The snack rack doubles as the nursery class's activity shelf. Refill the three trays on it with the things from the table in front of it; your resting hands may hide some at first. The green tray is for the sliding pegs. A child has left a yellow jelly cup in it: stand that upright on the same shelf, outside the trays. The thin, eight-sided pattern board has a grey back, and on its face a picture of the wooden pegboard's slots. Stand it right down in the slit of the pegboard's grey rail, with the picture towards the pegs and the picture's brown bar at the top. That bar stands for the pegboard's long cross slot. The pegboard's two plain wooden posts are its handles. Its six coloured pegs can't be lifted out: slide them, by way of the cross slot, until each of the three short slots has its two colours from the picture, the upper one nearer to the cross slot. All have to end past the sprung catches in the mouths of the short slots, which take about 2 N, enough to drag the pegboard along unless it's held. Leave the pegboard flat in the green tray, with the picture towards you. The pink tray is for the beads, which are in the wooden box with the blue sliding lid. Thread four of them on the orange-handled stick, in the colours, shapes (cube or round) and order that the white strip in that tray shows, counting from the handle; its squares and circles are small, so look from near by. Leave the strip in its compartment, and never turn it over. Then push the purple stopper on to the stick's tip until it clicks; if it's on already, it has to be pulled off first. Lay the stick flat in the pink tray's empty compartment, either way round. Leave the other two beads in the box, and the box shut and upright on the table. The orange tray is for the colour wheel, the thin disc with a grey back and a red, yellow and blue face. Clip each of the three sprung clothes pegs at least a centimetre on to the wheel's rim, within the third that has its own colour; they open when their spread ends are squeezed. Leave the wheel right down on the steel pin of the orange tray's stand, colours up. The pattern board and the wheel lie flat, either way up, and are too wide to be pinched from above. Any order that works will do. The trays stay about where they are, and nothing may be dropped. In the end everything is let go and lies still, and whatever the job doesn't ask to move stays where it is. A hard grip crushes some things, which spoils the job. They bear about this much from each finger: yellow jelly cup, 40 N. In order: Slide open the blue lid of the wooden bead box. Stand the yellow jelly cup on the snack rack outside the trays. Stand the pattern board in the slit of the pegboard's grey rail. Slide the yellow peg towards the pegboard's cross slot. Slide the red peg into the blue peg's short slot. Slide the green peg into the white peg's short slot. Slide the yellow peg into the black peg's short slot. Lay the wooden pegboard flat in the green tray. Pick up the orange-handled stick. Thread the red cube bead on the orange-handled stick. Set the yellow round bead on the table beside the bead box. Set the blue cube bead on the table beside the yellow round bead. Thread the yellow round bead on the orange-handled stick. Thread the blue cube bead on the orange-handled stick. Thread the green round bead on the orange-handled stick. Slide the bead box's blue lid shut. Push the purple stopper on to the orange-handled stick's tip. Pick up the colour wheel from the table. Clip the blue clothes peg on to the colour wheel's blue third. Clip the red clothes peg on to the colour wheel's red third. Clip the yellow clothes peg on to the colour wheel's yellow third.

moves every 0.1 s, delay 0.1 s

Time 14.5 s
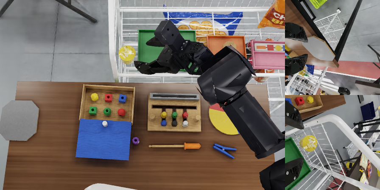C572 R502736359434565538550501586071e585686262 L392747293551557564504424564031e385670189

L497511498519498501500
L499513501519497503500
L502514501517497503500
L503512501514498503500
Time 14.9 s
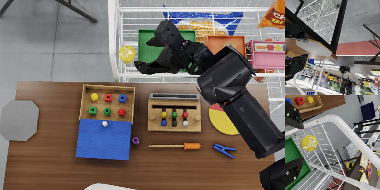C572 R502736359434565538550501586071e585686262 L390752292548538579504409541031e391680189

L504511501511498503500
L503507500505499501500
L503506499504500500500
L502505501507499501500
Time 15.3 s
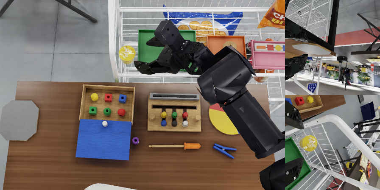C572 R502736359434565538550501586071e585686262 L390755292545528585505404528031e395684189

L503508500507499502500e509510502
L504508500506499502500
L502506502507499502500
L503504501505500501500
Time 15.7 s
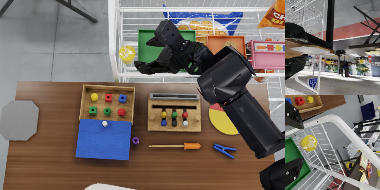C572 R502736358434565538550501586071e585686262 L391758292542520588507402518031e398687190

L503503500
hold
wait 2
L505502511
L509504521
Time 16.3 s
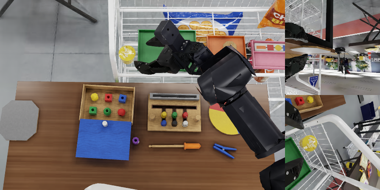C572 R502736358434565538550501586071e585686262 L392759293542518589508402516031e399689192

L512504527
L512504527
L508502518
L504501509
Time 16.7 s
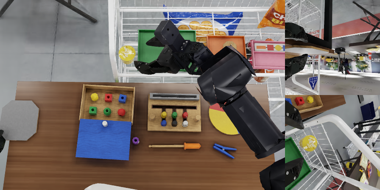C572 R502736358434565538550501586071e585686262 L396760302543517589508402515031e401692197

L501502503499499500470
L501501501499499500470
L500499500500500499478
L500503498499501500492
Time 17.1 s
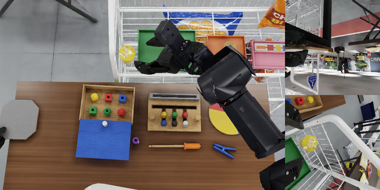C572 R502736358434565538550501586071e585686262 L397760304542516589507401515009e401692197

L500504497499501501493
L501504497499500501493
R509494491500495502460 L501489498498500500493
R517488482500490505460 L501474498
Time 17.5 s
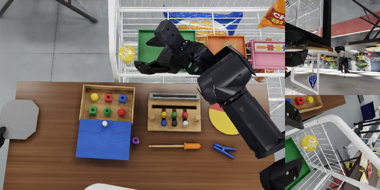C572 R502735357433565536549501587068e586686262 L397759304542517589507402516008e401692196

R520491485500491504464 L500470498
R518491485499491504482 L512476499496500497495
R517489483499490505493 L525475503492500494495
R520490485500491504500 L528473504493500493495
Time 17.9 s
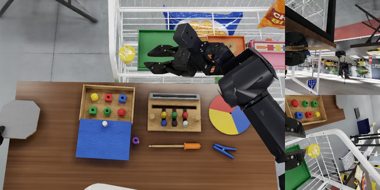C572 R509730350424560525535505594029e595683259 L401751303543524587506403524006e403691188

R519491485500491504500 L528477504493500494495
R519490484500491504500 L531479504492500494495
R520491485499491504500 L532479504492499493495
R520491485499490505500 L533480504492499493495
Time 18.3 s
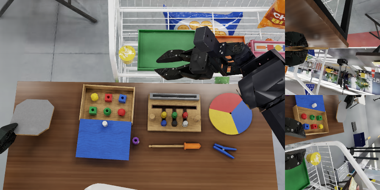C572 R516726342417555513520507598028e602681256 L413744304545534583498408539006e408692181

R520491485499491505500 L535481504491500492495
R520491485499491504500 L535481505491501492495
R519490485500491504500 L534481505492500493495e512504495
R520489486500491505500 L535481505491500493495e514505496
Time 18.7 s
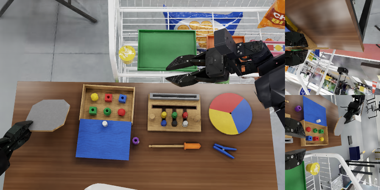C572 R523721334413549499504509600028e606679254 L426739304548543576491416553006e412692177

R520490485499491505500 L535481505491500493495
R520491485499491504500 L535480506492500493495
R519490485500491504500 L536481506492500493495
R519489487500491505500 L535481506492500493495
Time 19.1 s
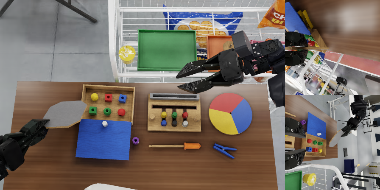C572 R530717326411542485488509599028e608677253 L440734305552551568484427567006e417694176

R520489486499491505500 L535481507492500493495
R520488486500491505500 L536482507491501493495e501507513
R518488486500491505500 L536482507492501493495e499507515
R511494494500495502500 L536483507492501493495
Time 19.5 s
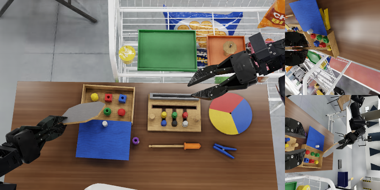C572 R538712319411536471472508596028e608676254 L454730305557557559478441578006e420697180

R502499500 L537483507491500493495
R499499501e505492503 L535483508492500493495
Re505491503 L536483508492501493495e499509527
R501501501 L536485507491500493495e496507531
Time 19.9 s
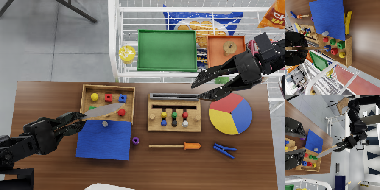C572 R540710318411534469470508595028e609675255 L468726306562561549474457586006e422702189

L535485506492501494495
L535486506492501494495
L536486508491500493495
Re505492502 L534486508492501494495e495502538
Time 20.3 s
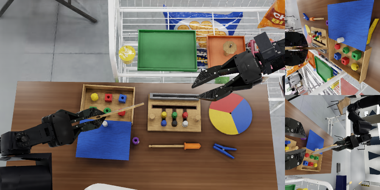C572 R540711318412535469470508595028e609674255 L482723306567563539471475592006e423705201

Re506491502 L534487508492501494495e492499540
R502502500 L532488506491501495495
L532488506492500494495
L520490506497500496495
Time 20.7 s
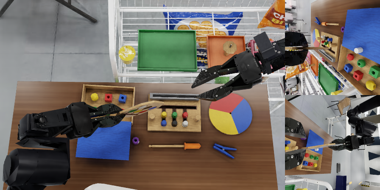C572 R540711318412535469470508595028e610672256 L495720307573563528470492595006e424705216

L516493505497500497495e494495520
L516494504495500497495e493495522
Re504492502 L514493504497501498495
Re504491503 L513494504498500498495
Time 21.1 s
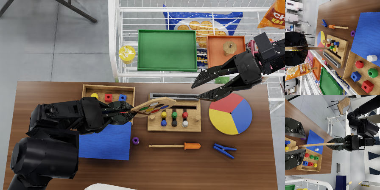C572 R540711318411535469470508595028e611672256 L502718308575561524470500595006e425705224

L511495503498500498495
L509495503498500498495
L508495503498500498495
L509495502
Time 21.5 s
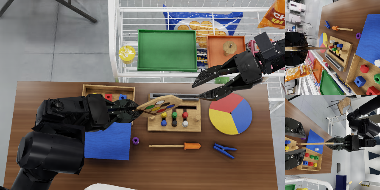C572 R540711318412535469470508595028e611670256 L506717308577560521470505595006e428705227

L508496502499500499495
L507496503498499499495
L504496503
Re502495502 L502497503
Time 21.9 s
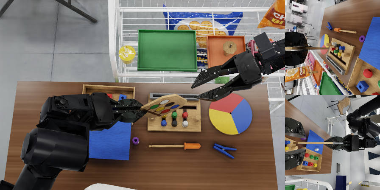C572 R540711318412535469470508595028e612670256 L509717308578560519470509595006e430705230

Re502495502 L500498502
L500498502
L500497502
L500497502
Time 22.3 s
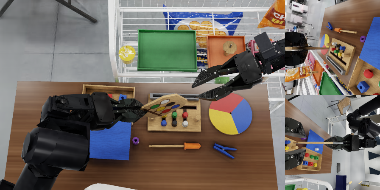C572 R540711318412535469470508595028e612669257 L509717308578560519470509595006e430705230

L500498502
hold
hold
hold
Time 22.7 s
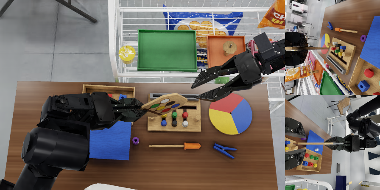C572 R540711318412535469470508595028e612669257 L509716308578560520470508595006e430704231

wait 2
R500499500505494499500 L498499503501505500495
R500497501510488498500 L497498507502510500495
R497496502512486497500 L492500510502510501495
R497496502512486497500 L492500509502510501495
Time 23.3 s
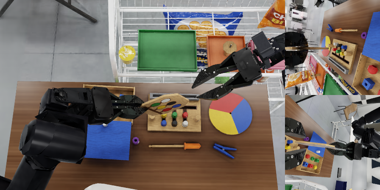C572 R540711318417541463459500591028e609668260 L509715310580559513479506598006e428703233

R497496501512486497500 L495501506518518504495
R497497501512486497500 L497501503534527506495
R498497501512486497500e487487517 L496506497537529507495
R498497502511486497500e487485517 L496507497538529507495
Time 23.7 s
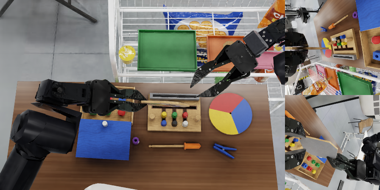C572 R540709318428552455441487580028e603666267 L509713312580559509510471595006e420700234

R500498502511486496500 L496507498538530507495
R498498501512486497500 L495507500539530507495
R499498501512486497500 L495505501540530507495
R499498501512486496500 L496504501540530507495
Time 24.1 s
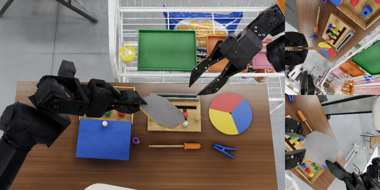C572 R539708319440563451426478563028e598660274 L509714311580559508547429552006e412695236

R499499500512485496500 L496503502540530507495
R499498500512485496500 L496503503539529507495
R499498501512486496500 L496502504539528507495
R499498501512486496500 L498499505539528506495
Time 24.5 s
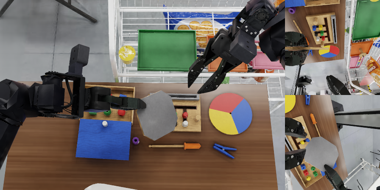C572 R539708319454575452413473542028e594654278 L508715310580560507560423478006e411689246

R497498500511485496500e491483508 L498498506539528506495
R496497500512485497500e492481508 L498498505541530506495e470477501
R498497501512485496500 L495500503548535508495e447462495
R498497499512485496500 L491502499556542511495e440455491
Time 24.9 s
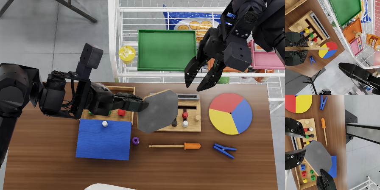C572 R539707320467585458406472518028e591648281 L510714313581558510549444433006e412687249

R495497499512485497500 L492502490561549513495e445456487
R494495499512485498500e499480503 L494504481562553514495e454462486
R493495499512486498500e499477503 L492506480545549512495e473472496
R496496499512485496500 L488510485525540510495e491482509
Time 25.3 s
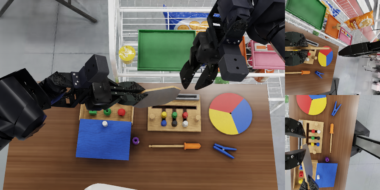C572 R537706320479592468403476493028e591642282 L509712316582556511513501401006e399677248

R494496498512485496500 L485509505509524506495
R491495497512485497500 L490500517505517502495
R488494497512485498500 L493498516504516502495
R488495496512485499500e503489499 L493498516504516502495
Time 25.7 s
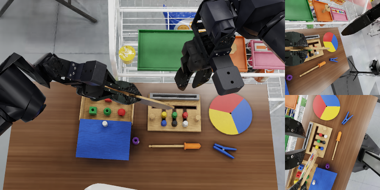C572 R535705320491598482406485469028e591637282 L505714316578561489473517405006e401672255

R486495495512485499500e503490499 L493497516504517501495
R487494496513486497500 L493498516503516501495
R482494493513486498500 L493498517503516501495
R480494491512485499500 L494498516504517501495
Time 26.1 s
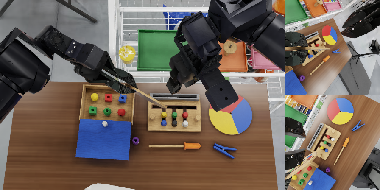C572 R530703319497600499414497449028e592635282 L501713321572563472450521416006e410670265

R478495489512485499500 L498498511502509501495
R476496489512485499500 L501499505
R476497489511486499500
R480497491509488499500 L498502500
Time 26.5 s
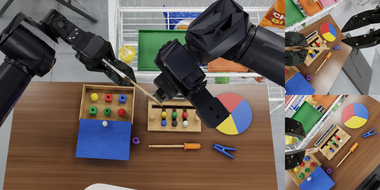C572 R521701316498599516426509433028e591635283 L501712324569564466441522423006e419668271

R484498492508490499500 L498502500
R488502496506493499500 L499502500e496494501
R490506497504495499500e494500502 Le495493502
R492506498503496500500 L497500501
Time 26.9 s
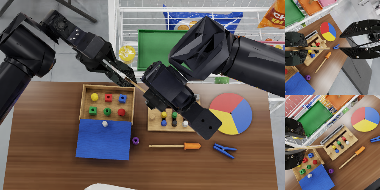C572 R516701314497597526435518426028e588636284 L501713324568564466440522423006e419668271

R494505499502496500500
R494505499502497500500
R493506498503497500500
R493505498502497500500
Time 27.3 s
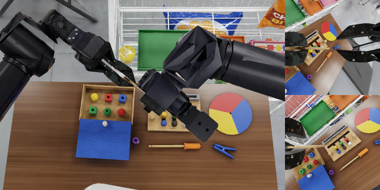C572 R514703314496596529438521424028e587637284 L500713324568565466440522423006e418667271

R495503498
R498500499
hold
hold
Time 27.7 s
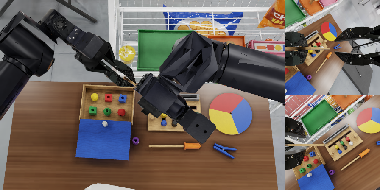C572 R512704314496595530440522423028e586638284 L500713324568565466441522423006e418666271

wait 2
R497508501
R494516503
R495520504
R498520505
R499520506
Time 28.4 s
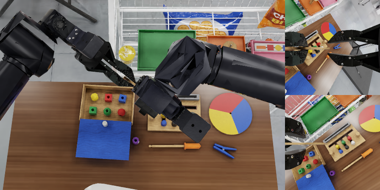C572 R511710316496595531440522423028e584642285 L500713324568565466441522423006e418666271

R499519505
R499512503
R500506501 Le497494502
R500502501500500500471 Le497494502
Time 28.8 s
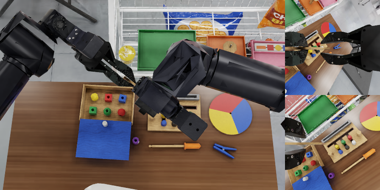C572 R511716317496595530440522423028e583646284 L500713324569564466441522423006e418666271

R500501501500500499471
R500501501500500500481
R500500500501500500494
R500500500501500500494
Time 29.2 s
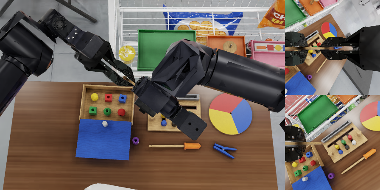C572 R510717317496595530440522423006e583646284 L500713325568565466441522423006e417665272

R500500501500500500494
L501500500500500500521
L501500500500500500521
L500500500501500500518
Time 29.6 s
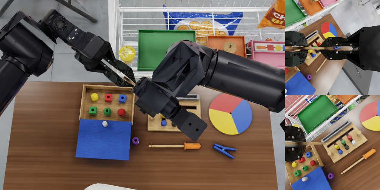C572 R511717317496595530440522423006e583646284 L500713324568565466441522423013e417665272

L500500500500500500508
hold
hold
hold
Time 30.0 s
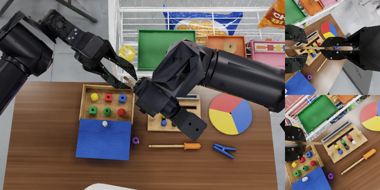C572 R510717317496595531440522423006e583646284 L500713325568565466441522422025e417665272

hold
L491490505
L480481510
L474475514
L483485509
